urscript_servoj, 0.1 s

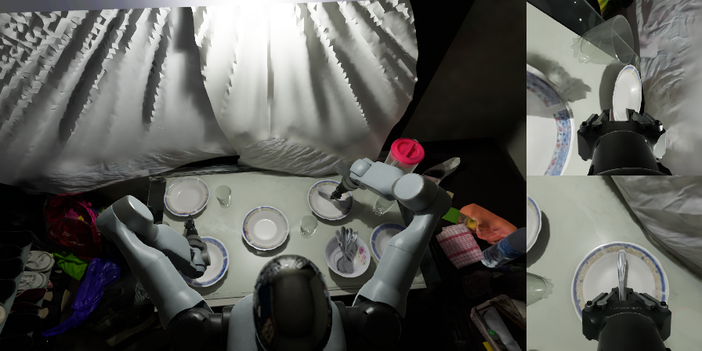R joints -137 -61 52 73 97 -22 -28, 584 -277 56, 18 21 -96, 75 -66 -1, 12. L joints 141 51 -35 -119 105 -19 68, 491 355 77, 81 22 -54, 52 15 84, 31. Camera -107 46 1352, 54 -1 -84, -4 -100 -1
servoj([-2.3887, -1.0661, 0.9014, 1.2769, 1.6922, -0.3798, -0.4879]) # right
rq_move(226) # right
servoj([2.4542, 0.8972, -0.6078, -2.0786, 1.8318, -0.3324, 1.1810]) # left
rq_move(177) # left

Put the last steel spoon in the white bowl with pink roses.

servoj([-2.2993, -1.0134, 0.8943, 1.3630, 1.7187, -0.4112, -0.4637]) # right
rq_move(255) # right
rq_move(174) # left
